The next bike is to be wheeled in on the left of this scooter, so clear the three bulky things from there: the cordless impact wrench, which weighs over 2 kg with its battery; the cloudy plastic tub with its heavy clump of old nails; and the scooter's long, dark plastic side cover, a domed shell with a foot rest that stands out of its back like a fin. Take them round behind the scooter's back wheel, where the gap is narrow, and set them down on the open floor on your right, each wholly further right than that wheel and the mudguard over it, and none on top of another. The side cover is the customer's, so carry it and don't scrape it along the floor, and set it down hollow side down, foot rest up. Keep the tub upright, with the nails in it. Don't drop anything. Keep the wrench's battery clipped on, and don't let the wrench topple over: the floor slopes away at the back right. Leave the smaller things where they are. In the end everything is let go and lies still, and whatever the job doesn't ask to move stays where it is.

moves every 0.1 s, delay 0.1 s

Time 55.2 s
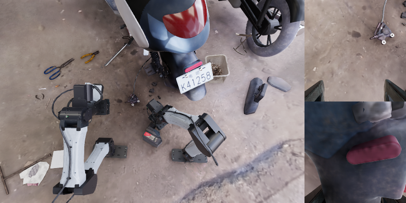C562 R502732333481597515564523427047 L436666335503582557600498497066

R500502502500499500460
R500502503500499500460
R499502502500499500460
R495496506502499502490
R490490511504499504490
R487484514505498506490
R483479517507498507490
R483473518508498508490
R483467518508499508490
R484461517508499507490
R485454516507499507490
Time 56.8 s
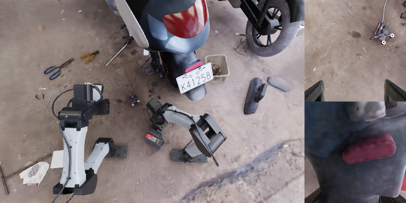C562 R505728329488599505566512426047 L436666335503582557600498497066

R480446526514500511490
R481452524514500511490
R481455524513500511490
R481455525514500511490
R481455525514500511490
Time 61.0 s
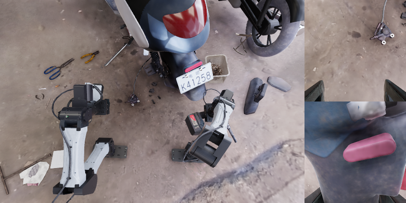C562 R580714341496597522505522403047 L436666335503582557600498497066

R499497522500470508490
R496496520500471508490
R495496518499472509490
R494495517499472509490
R494495515499472510490
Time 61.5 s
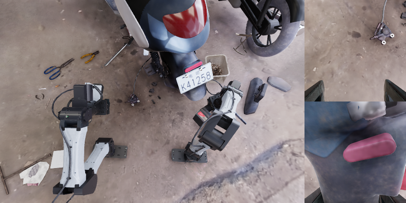C562 R586711352490597520537522410047 L436666335503582557600498497066

R493495513499472510490
R493495510499473510490
R492494508499473511490
R492495506498473511490
R492495505498473512490
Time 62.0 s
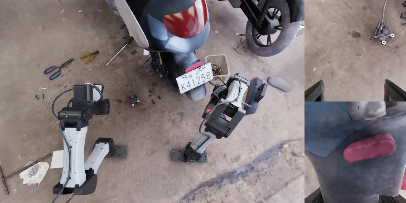C562 R592709360485598515564521426047 L436666335503582557600498497066

R493498503498473512490
R494500502498473511490
R495503500497474511490
R495506498497474511490
R496513497496475511490
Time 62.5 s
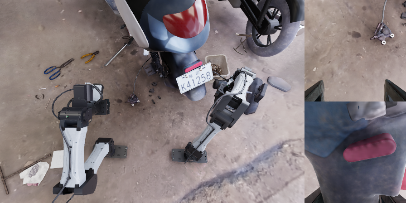C562 R600711366481598510584521450047 L436666335503582557600498497066

R495518494496477510490
R491515491496483510490
R485514488496489510490
R482509488496494511490
R481507490497496510490
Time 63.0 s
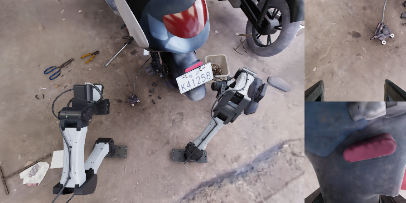C562 R606719368481598504593519468047 L436666335503582557600498497066

R480507491497498510490
R480508490497499510490
R479509488496500511490
R477510487496500511490
R476512485495501512490
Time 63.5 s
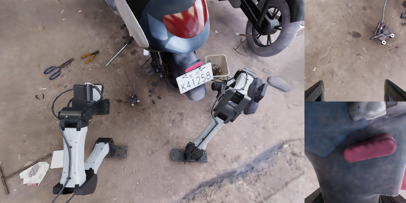C562 R608721370484598506594517471047 L436666335503582557600498497066

R475513484495501512490
R475511483494501512490
R475508483494501512490
R475506483494501512490
R474504484495501512490
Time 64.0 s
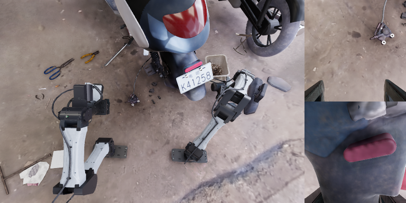C562 R608724370484599505594517471047 L436666335503582557600498497066

R474504484495501513490
R474504483495501513490
R475502485495501512490
R478499487496501511490
R483495492498501508490
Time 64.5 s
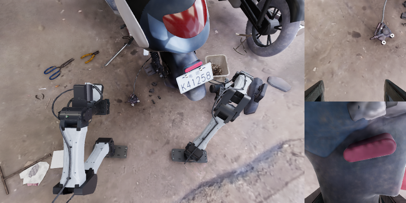C562 R604726367478598502593521470047 L436666335503582557600498497066

R489494496500501505490
R493495498500500503490
R496495499
R497494499
R498495499
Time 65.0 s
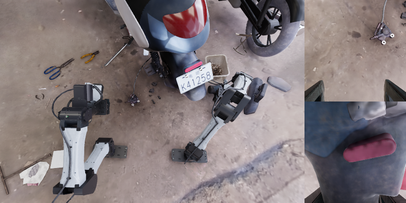C562 R602726366474597502592525470047 L436666335503582557600498497066

R498495499
R499495500
R500495501
R500496501
R501496501
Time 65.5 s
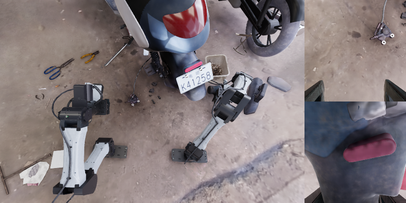C562 R601726366473596501592526469047 L436666335503582557600498497066

R501496501
R501496501
R502503502
R504510503502500498490
R505517504
R506523505502500497490
R504526501499500498490
R502527498497500499490
R501527496496500500490
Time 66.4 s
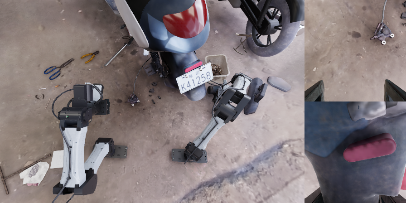C562 R602728367475597503592525470047 L436666335503582557600498497066

R501526495496500500490
R501528494495500501490
R501529493494500501490
R501530493494500501490
R500531493493499501490
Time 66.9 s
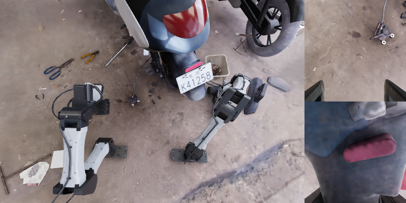C562 R602729366475597503592525470047 L436666335503582557600498497066

R500531493493499501490
R500531493493500501490
R501529493494500501490
R502527494494500501490
R502527494494500501490
R501527494494499501490
R501527494494499501490
R501527494494499501490
R501527494494499501490
R501527494494499501490
R501526495495499500490
R501520495496499500490
R501520495496500500490
R501519495496500500490
R501519495496500500490
R500519495496500500490
R500518494496500501490
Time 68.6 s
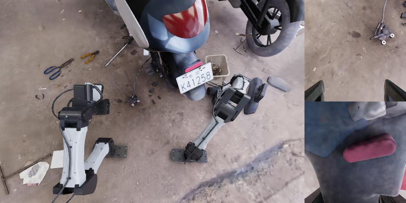C562 R602731366474597501592525469047 L436666335503582557600498497066

R500518494496500501490
R500517495496500501490
R500517495497500501490
R494512494496500503519
R488506493496500506519
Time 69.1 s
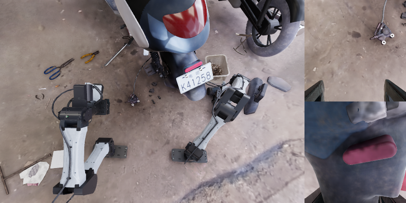C562 R602731366475597500592523470048 L436666335503582557600498497066

R490505494497500505518
R491498494498500504500
R493496495499500503500
R495495496
R499483496500500502500
R504471497500500501500
R508452497
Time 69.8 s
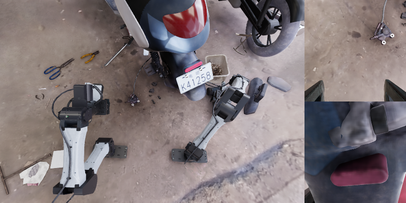C562 R603732367476597501593523471065 L436666335503582557600498497066

R510437495
R504438485497501503500
R496446475495501505500
R487461468492500507500
R485463470493500506500
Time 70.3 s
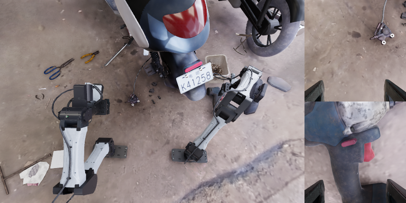C562 R610714368478598505593522470065 L436666335503582557600498497066

R487469478496500504500
R489473483498500502500
R490477487
R491480488
R492482489
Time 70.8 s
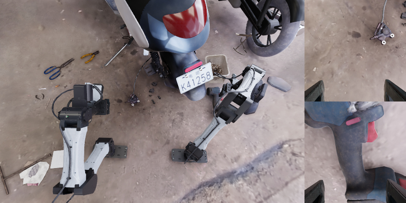C562 R608710365477597502593523470065 L436666335503582557600498497066

R492483489
R493485490
R494491493
R496497496
R498501499
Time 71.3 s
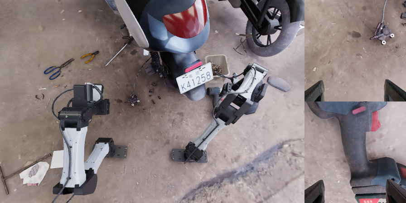C562 R607705362476597502592523470065 L436666335503582557600498497066

R499502500
R500502500
R500502501
R500502501
R500502501
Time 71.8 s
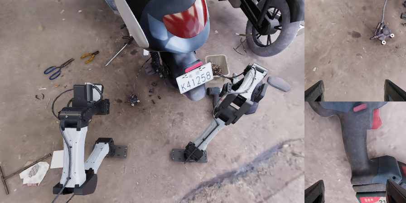C562 R606705362476597501592523470065 L436666335503582557600498497066

R500502501
hold
hold
hold
hold
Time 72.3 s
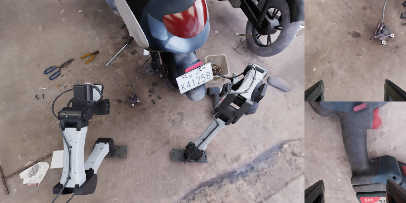C562 R606705362476597501592524470065 L436666335503582557600498497066

hold
hold
hold
hold
hold
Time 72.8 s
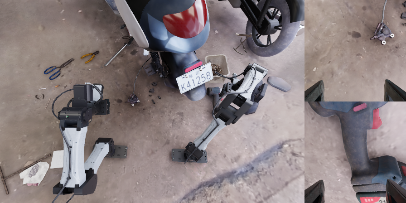C562 R606705362476597501592524470065 L436666335503582557600498497066

done
